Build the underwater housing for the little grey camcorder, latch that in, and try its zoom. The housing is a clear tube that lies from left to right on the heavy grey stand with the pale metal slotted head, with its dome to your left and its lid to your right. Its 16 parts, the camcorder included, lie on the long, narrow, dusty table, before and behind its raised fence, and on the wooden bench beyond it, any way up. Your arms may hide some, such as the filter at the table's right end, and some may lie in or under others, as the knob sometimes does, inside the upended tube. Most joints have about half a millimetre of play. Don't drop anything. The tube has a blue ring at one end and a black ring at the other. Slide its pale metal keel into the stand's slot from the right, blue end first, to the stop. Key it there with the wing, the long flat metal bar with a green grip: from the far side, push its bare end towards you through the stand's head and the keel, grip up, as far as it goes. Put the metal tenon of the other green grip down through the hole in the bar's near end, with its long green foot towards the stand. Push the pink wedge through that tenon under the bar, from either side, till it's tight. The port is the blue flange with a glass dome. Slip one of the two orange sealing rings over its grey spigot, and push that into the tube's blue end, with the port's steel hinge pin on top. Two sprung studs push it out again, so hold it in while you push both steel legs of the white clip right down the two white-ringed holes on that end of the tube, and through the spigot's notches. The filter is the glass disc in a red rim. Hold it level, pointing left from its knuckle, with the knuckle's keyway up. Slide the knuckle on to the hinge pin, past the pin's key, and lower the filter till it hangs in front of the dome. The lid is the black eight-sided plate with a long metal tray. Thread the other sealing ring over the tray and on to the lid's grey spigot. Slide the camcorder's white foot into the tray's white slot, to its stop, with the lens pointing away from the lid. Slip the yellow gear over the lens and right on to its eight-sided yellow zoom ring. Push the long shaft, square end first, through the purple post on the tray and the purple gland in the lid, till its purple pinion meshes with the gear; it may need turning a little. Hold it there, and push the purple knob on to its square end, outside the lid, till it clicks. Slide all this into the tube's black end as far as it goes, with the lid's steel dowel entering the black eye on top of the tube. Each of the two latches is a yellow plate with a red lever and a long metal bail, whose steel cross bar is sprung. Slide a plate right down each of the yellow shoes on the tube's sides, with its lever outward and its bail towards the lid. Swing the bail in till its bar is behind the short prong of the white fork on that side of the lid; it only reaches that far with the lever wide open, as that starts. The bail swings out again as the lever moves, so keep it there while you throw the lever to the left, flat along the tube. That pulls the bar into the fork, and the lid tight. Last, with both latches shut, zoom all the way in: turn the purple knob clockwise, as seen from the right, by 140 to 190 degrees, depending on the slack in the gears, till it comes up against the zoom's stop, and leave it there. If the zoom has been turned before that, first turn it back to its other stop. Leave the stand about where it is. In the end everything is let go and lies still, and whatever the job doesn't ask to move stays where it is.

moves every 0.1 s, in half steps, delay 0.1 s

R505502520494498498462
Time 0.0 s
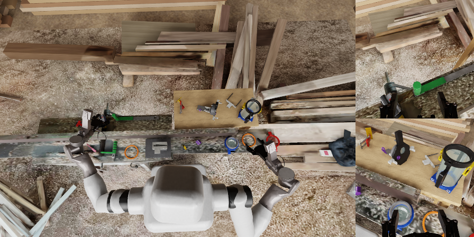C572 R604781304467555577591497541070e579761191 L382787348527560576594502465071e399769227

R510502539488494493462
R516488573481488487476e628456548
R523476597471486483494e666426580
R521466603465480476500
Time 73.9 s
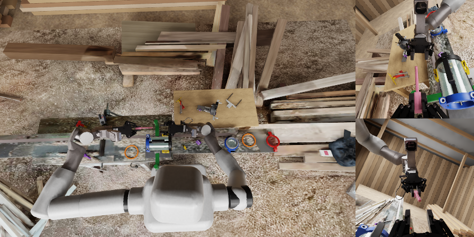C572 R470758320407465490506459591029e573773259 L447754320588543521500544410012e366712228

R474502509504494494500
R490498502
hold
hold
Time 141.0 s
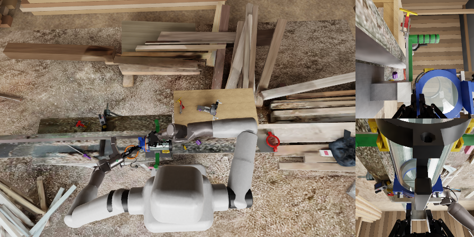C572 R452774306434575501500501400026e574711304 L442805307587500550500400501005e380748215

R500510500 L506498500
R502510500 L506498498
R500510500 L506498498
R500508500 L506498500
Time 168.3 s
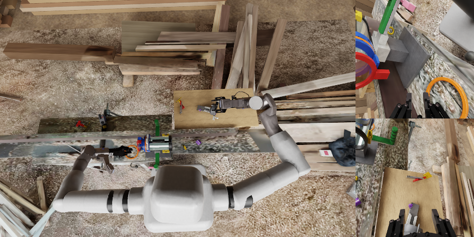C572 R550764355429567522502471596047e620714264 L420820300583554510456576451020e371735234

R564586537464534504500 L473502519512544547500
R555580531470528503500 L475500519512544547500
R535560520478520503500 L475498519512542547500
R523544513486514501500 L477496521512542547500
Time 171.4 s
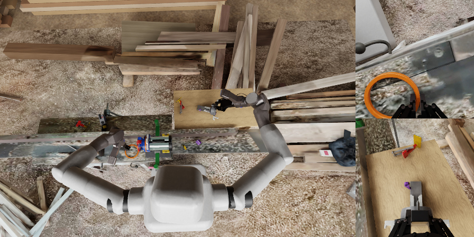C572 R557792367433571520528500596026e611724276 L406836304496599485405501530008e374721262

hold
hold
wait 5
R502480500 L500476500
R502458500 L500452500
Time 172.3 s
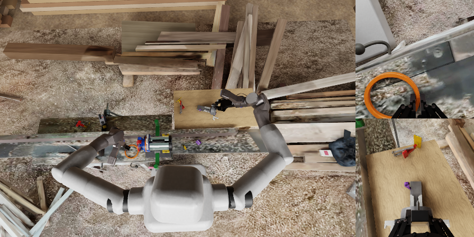C572 R557792366433571520528500596026e611724276 L406835303496599485405501531008e373721261

R494438494500500504490 L502438502507494488494
R486428489500498508490 L504436500511490479494
R470436464495496516490 L488422491522492465494
R457446444491494526490 L483408487530498455494
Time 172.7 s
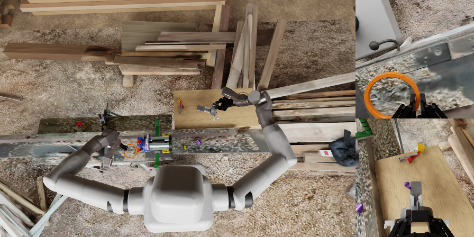C572 R555782363430569517528504596026e614721273 L406823302508599490405511528008e369715250

R444450417486492533490 L489386471528508457494
R437452405482492537490 L506372466528520463494e500466366
R433450397482490537490 L541376472526530465494
R433450397482488537490 L567388475522534467494
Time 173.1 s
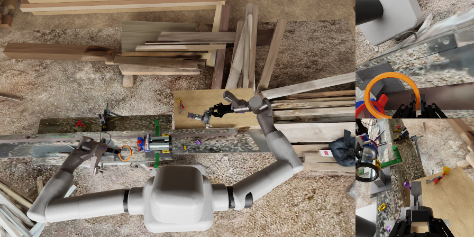C572 R543772346414551506519521596026e618721265 L407800296537593505415532542008e366707224

R433448397482488539490 L587398486520538469494
R431448397480490539490 L594406495519538471494
R431450397480490537490 L602412509521540475494
R433450397482490539490e508514464 L603414519521542477494
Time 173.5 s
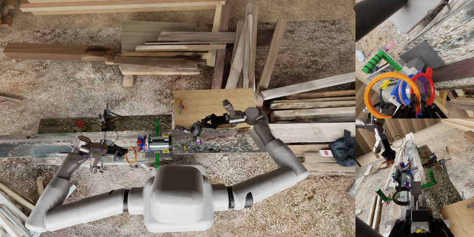C572 R528761325403525494504537593026e622721257 L425780293559581504439542567008e367706219

R441458405482490535490e505516470 L603412531519542483494
R446464415482490531490 L598412539519540487494
R461472440489494521490 L598414549518536493494
R474478457493496516490 L595418555516532499494
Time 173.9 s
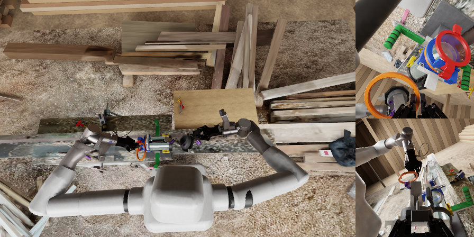C572 R517753307401501486488547588026e623723253 L446762299568573495466538586008e366708234

R489486479496498508490 L598422553514526501494
R496494492 L596426549512522503494e536506626
R500496500 L580446536508516502494e535504602
R498496500 L573462524504512498494
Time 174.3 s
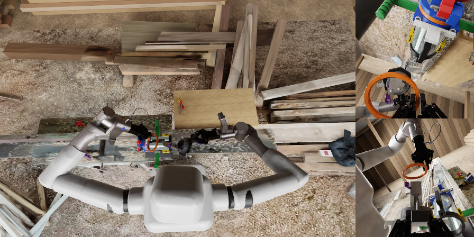C572 R514751303401496485485549586026e623723252 L464748308565575489481530594008e371708257

R498496500 L552492509
R500494500 L540510498
R500494500 L520512495
R500494500 L508504496e502492502
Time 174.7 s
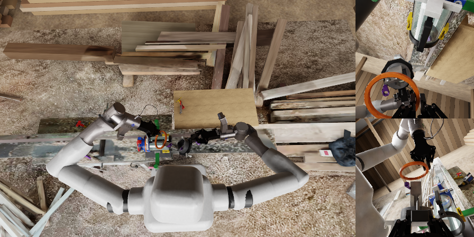C572 R514751304401496485485549586026e623723252 L474747310565575488485528595008e375709266

R500494500 Le500490500
R498494500
R498496500
hold
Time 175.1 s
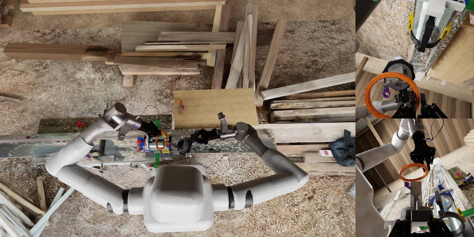C572 R514751304401496485485549586026e623723252 L475747310565575487485529595008e375708267

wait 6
L514512495500502498494
L531524489498504498494
L541532482
L545534482
L547534482
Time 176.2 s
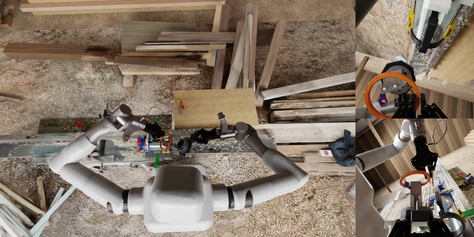C572 R514751304401495485485549586026e623724252 L481752309565574487486529595008e377710270

L547534482e515504523
L549532490e519498527
L546532500
L544524502
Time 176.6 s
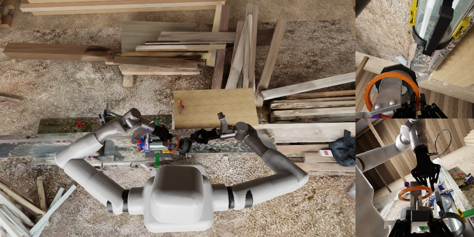C572 R514751304401495485485549586026e623724252 L490758307565574486486529595008e380712275

L540520498
L524510495
L508504496e504492504
Le498490500
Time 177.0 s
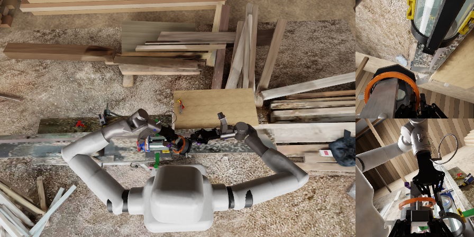C572 R514751304401495485485549586026e623724252 L497761307565574486487530595008e384714280

hold
hold
hold
L504500500500500498494
L506498500500500496494
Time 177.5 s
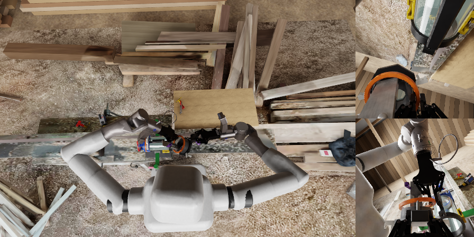C572 R514751304401495485485549586026e623724252 L497761307565574486487530595008e384713280

L508500498
L510502498
L512504499e506486506
L510504496e504484506
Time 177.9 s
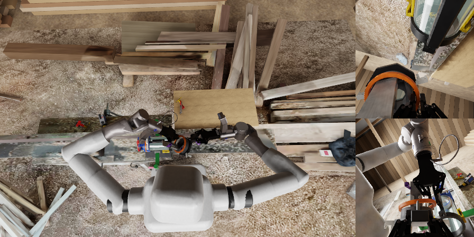C572 R514750304401495485485549586026e623724252 L498762307567573486487530595008e385713280

L504506498
L506504498
L506504498
L500500500
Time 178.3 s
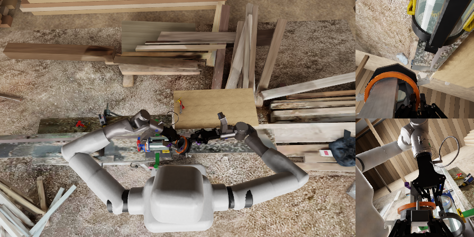C572 R514750304401496485485549586026e623724252 L500762307567573486487530595008e385711281

L500500500
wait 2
L502502500502498502494
L502504498502494502494
hold
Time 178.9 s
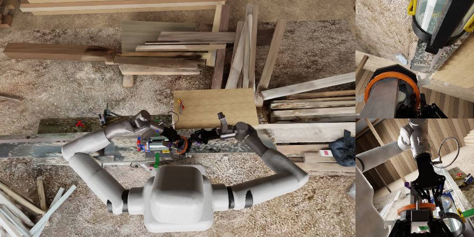C572 R514750304401496485485549586026e623724252 L500763306566574487486530595008e386711281

hold
hold
hold
L500498500500500500514
L500498502500500500508
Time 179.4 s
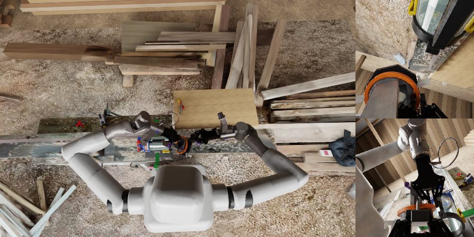C572 R514751304401496485485549586026e623724252 L500763306566574488485529594008e385712281

L500500500500500500505
hold
hold
hold
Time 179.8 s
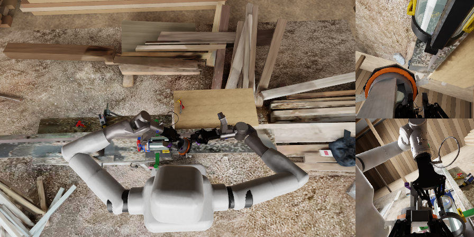C572 R514751303401496485485549586026e623724252 L500763307566574488484529594015e385712281

L490486500
L478474501
L474472509
L478474509
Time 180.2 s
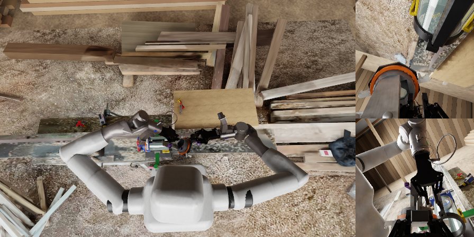C572 R514750304401495485485549586026e623724252 L497760306566574487485530594015e384710279

L486484505e494478492
L494494506e498482498
L496502504
L498500502
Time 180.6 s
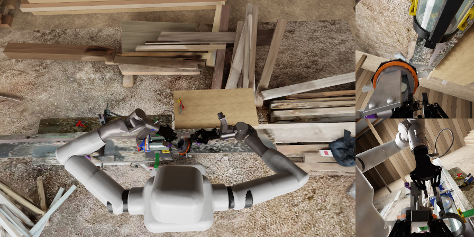C572 R514750304401495485485549586026e623724252 L495757307566574488485529595015e383707278

hold
hold
L483498517500490500540
L464494532500482500540
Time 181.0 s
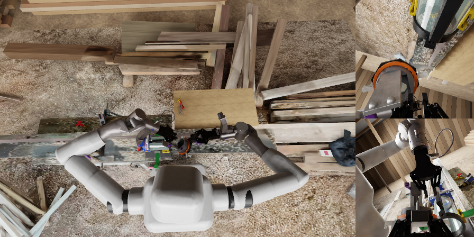C572 R514750304401495485485549586026e623724252 L494757308566574489484529594021e382707277

L433494553500468498531
L411498568500456498512
L394512571498452500500
L391522563498452500500
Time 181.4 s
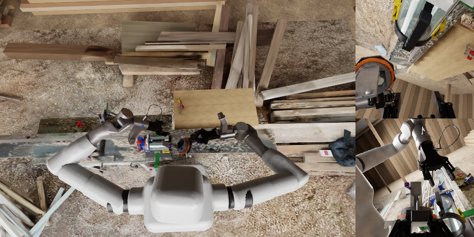C572 R514750304401495485485549586026e623724252 L480757319568573506461529587058e375708266

R499500518508498494490 L387534557498452500500
R496498538519494489490 L387544551498456500500
R496496574533490482490 L388554543498458502500
R497500596545486476490 L386558539496456502500
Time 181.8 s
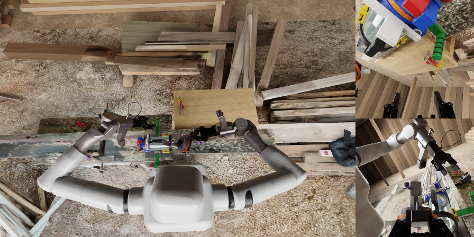C572 R514752308402504481484542590026e621725256 L457764331562573527435529570058e369709251

R497506604551486472490 L386562533496458504500
R497514598551486472490 L384564530496460506500
R492524582551486472490 L387566525496462508500
R485534569551486470490 L387568523496462508500
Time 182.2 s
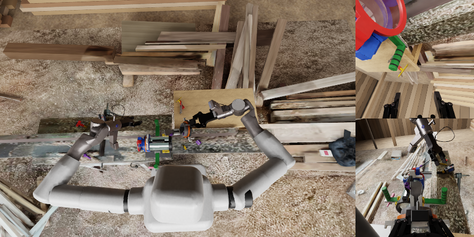C572 R513756327408532477479511597026e613727271 L434776339549576543416528547058e367710241

R474542547547484472490 L387568519494464508500
R464546532545486474490 L385570516494464510500
R465536514533490480490 L385568516493466512500
R470522501523492487490 L385570514493466514500
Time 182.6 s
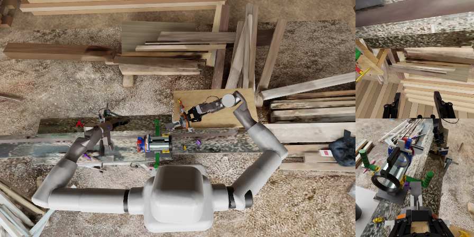C572 R508766336420557484469483594026e607726280 L411789344531580552405523522058e366710238

R484510501510496494490 L385568516493466514500
R494502500 L389568517493468514500
L387566521493466516500
Re504482502 L389564521493466516500
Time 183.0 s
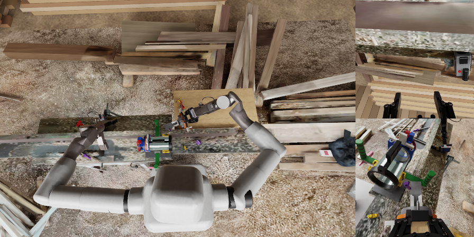C572 R505769336423562485465478591026e606725282 L387802348509584554401513497058e367712241

Re504478504 L405556521493470516500e508532536
R506500504 L415550522493472514500e510536537
R506498506 L445538519496480508500
R504498504 L459528514496486508500
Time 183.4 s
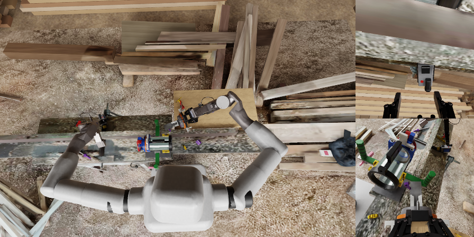C572 R505769336423562485465478591026e606723282 L367813352489586550403502475058e368717248

R504498504 L481512511498492504500
R504498504 L498502506
R502498504
R504500504
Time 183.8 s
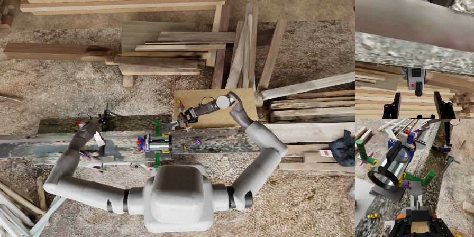C572 R505768336423562485465478591026e606723282 L364815354485586548404499471058e369719251

R504500504
R502500504
R504500504
R504500504
R502500502
R502500502
R504500504
R504500504
R504500502
R502500502
R502500504
R502500502
hold
R502500502
R502500502
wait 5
L500516506512504503500
L497532514524506505500
L496548508516504505500
L491552512
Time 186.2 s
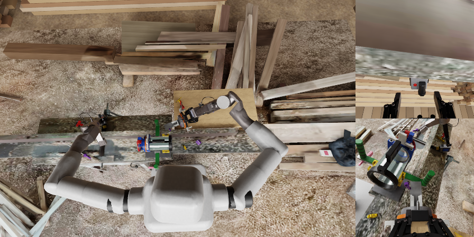C572 R505769336423562486466478591026e606723282 L364818357484580558404501473058e370720251

L495536516
L493522512
L496510506500500500460
L498504500500500500460
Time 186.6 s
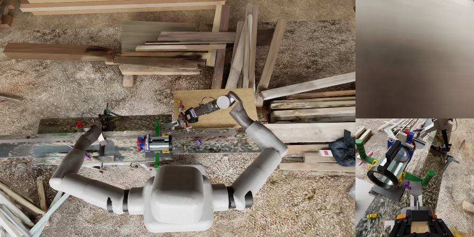C572 R505769336423562486466478591026e606723282 L363824360484579559404500473052e371724255

L498502498500500500460
L498502498500500500465
L498502498500500500465
L498502498500500500465
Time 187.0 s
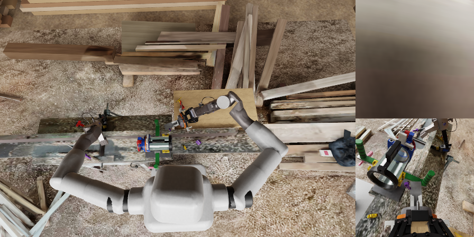C572 R505769336423562486466478591026e606723282 L363824360484579559404501473036e371724254

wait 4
L500480498
L500456498
L508432506502504500490
L517422513504508498490
L547424516506522496490
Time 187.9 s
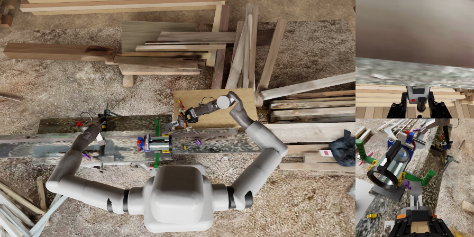C572 R505769336423562486466478591026e606723282 L364817359486580558403501475036e370720251

L571428515506532494490
L594426507504538494490
L604420501504540494490
L610420493504540492490
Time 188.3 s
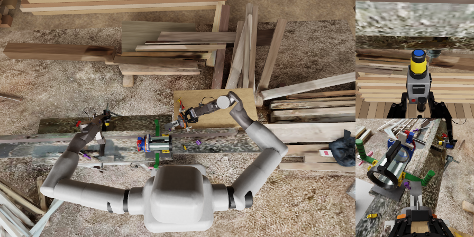C572 R505769336423562486466478591026e606723282 L380804359503580561400505499036e368716247

L609422489504538494490
L607426481502536496490
L611426477502536498490
L611428473502536500490
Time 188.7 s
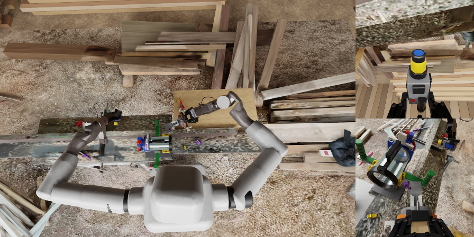C572 R505769336423562486466478591026e606723282 L403791355523579557404509527036e367713244

L612430471504536500490
L612434469504536502490
L612436465502538506490
L616440464504540510490e507512530
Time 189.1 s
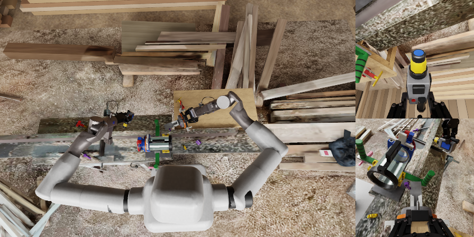C572 R505769336423562486466478591026e606723282 L425779347535580548414508550036e367712245

L618442464505540512490e510516541
L622456458503540514490
L624464458503542520490
L626476466507542526490
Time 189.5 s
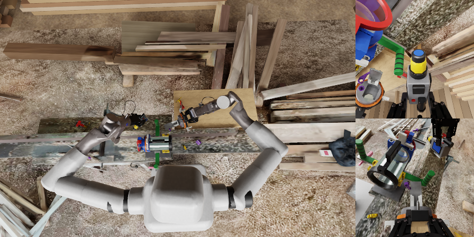C572 R505769336423562486466478591026e606723282 L448771338539584537431499573036e371713255

L630486470509544530490
L621506474507540530490
L611518483507532530490
L576526496507522524490
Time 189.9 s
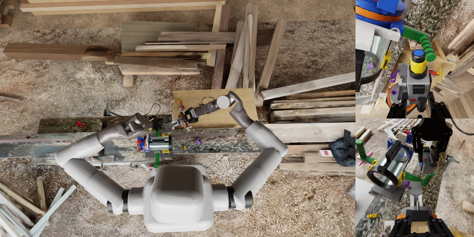C572 R505769336423562486466478591026e606723282 L473771331530590530456485588036e382710277

L552528501507516516490
L524534505504506508490e533478528
L510536504e515476511
L496520508
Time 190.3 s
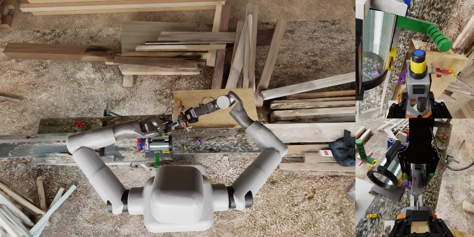C572 R505769336423562486466478591026e606723282 L483778331524592530466479592036e393705288

L498502506
L502494504
L502494504
L502496504
L502496504
L502496504
L502496504
L502494504
L502496502
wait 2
L502502498500500498490
